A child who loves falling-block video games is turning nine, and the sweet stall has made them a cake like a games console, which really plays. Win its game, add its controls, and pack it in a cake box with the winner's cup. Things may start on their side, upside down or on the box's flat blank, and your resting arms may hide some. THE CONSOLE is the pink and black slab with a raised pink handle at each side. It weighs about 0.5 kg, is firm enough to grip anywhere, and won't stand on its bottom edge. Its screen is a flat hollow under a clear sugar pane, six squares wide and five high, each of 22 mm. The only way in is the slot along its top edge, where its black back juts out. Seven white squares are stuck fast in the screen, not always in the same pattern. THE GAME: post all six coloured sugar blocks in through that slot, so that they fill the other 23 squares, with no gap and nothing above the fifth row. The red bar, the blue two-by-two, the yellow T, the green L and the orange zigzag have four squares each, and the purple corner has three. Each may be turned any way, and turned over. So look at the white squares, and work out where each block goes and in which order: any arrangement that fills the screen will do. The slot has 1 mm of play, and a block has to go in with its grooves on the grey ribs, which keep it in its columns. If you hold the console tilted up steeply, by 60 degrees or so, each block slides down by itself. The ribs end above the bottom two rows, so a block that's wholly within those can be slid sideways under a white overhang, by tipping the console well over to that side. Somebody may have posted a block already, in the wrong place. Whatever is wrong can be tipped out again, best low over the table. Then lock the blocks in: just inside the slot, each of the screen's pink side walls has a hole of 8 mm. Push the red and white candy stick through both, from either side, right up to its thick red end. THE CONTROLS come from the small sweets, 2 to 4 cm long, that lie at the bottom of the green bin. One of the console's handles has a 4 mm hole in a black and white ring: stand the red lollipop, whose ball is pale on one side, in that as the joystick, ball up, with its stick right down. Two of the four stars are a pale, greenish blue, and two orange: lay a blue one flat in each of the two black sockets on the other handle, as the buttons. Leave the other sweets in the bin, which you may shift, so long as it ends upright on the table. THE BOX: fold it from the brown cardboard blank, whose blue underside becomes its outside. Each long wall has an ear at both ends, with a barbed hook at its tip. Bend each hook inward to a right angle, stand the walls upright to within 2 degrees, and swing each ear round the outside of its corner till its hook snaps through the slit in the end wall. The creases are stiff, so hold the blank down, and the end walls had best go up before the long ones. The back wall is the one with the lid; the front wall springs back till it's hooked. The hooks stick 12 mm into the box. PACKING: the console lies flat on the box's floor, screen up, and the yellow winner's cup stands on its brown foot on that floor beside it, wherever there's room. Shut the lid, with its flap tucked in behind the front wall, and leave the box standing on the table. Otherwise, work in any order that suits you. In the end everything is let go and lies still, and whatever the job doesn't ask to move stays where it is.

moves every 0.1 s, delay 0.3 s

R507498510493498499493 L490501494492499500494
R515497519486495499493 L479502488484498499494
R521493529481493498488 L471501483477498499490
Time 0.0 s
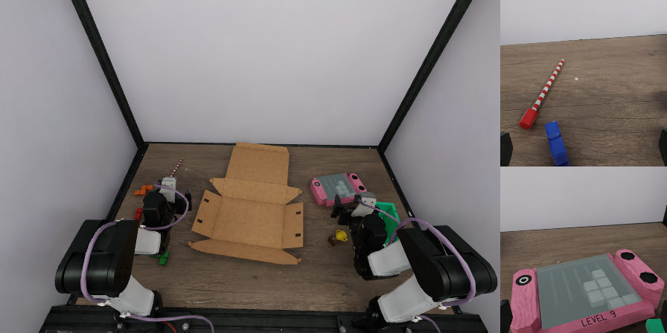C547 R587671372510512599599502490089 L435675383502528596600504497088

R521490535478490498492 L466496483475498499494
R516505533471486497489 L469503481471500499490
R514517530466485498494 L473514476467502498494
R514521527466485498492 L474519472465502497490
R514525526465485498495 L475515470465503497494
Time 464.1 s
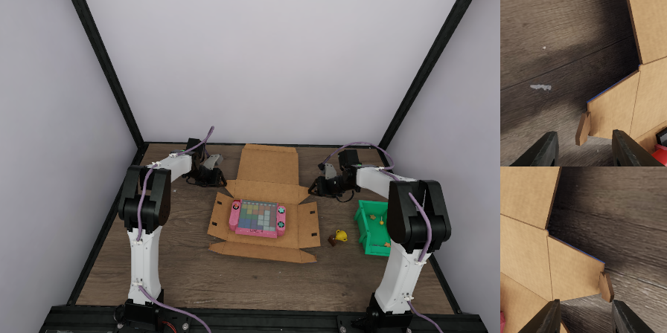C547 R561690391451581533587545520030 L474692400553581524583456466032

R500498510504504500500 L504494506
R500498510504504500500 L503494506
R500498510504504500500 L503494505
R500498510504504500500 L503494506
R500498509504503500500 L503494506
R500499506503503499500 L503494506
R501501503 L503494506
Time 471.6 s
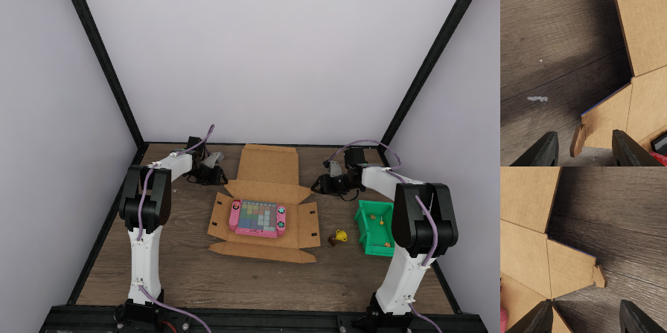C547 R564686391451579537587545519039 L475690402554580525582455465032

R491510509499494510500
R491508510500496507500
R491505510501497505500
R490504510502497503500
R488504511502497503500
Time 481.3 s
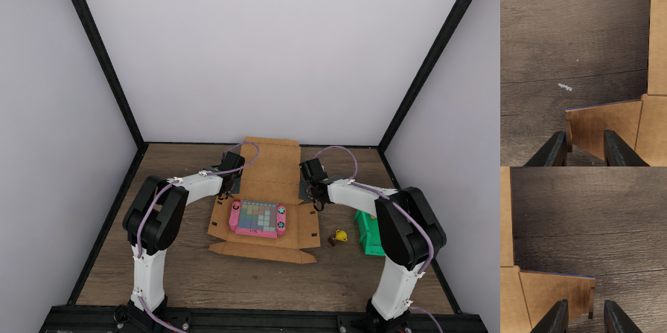C547 R559688390513580558599494486021 L478688398494579561599511495022

R503479487500502501500 L492482485497497500500
R507473477495501507500 L487477474493499495500
R510470471492499513500 L481474466489500490500
R513481469487498519500 L479485462483503485500
R515495469483497521500 L476499462479504483500
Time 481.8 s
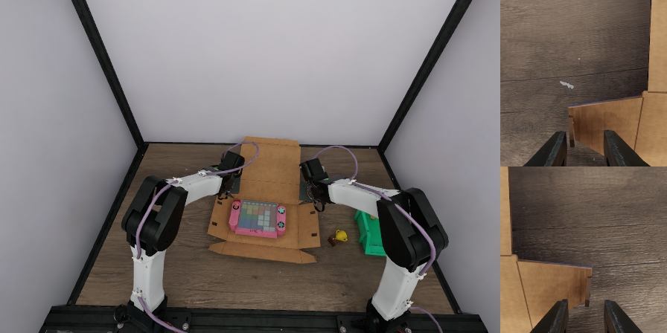C547 R559686387513581557599493487021 L478685397494579561599511496022

R514505469481495522505 L476512463475505483500
R509508469480492523505 L479518461474508482500
R506505469481491523505 L484515460475510481505
R504500470482490524500 L486511459476511480505
R503498470483490525500 L487506459477511479505
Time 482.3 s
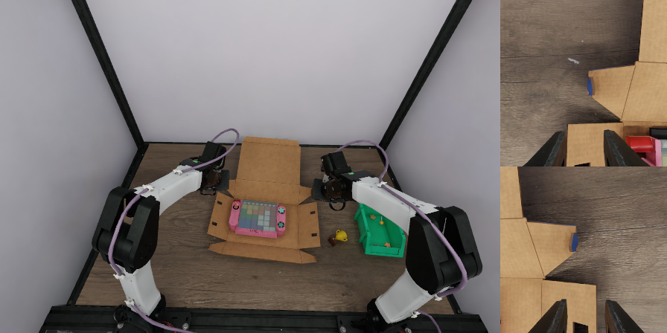C547 R564677378493588548599513489024 L472675389511585552599491493022

R502495471484489526500 L488505459477511479500
R502491472485489526500 L489503458477512478500
R501489474485489526500 L491501459477512477500
R500491476485489527505 L492498461478512477500
R500495476484490527505 L493497463478511476500
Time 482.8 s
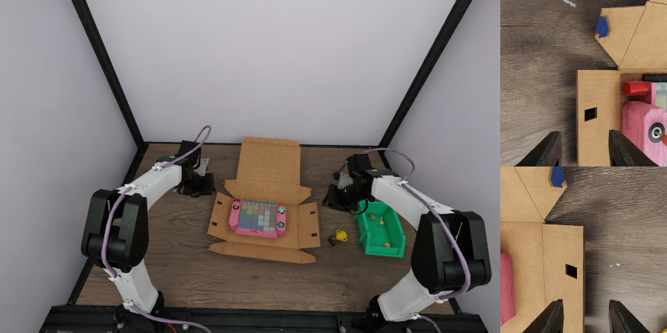C547 R568679367467590527592537491026 L465677379534589530594467490028

R495507480487491522500 L494500465478511477500
R490512486491493517500 L496503466479510478500
R486514494495495512500 L498502469481508480500
R489512497496498509500 L501500475486506484500
R493510498496499507500 L504501482489504487500
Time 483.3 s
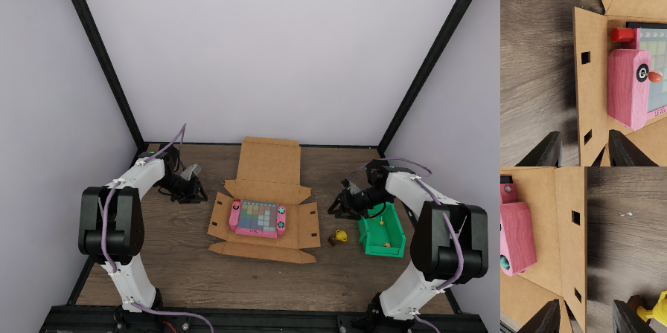C547 R570679359443582509581557491031 L460676370555583508583446489028

R495506500498500506500 L506503487491502490500
R496504501498500505500 L506506490492501492500
R497504501498500505500 L505509490492501493500
R497504501498500504500 L505511490492501493500
R497504500498500504500 L506514489491501493500
